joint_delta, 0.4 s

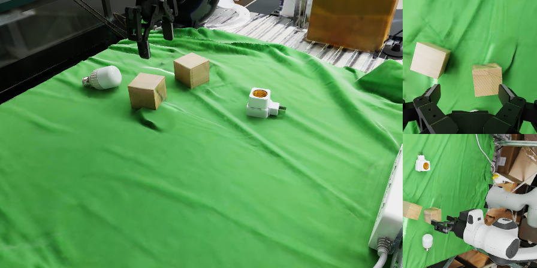R joints 11 20 -1 -122 0 144 49, 569 106 127, 2 0 -100, -99 -12 -2, 85. Camera 69 -334 418, 65 44 -62, 54 -84 -3

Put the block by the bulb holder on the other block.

R500588477634520440600501
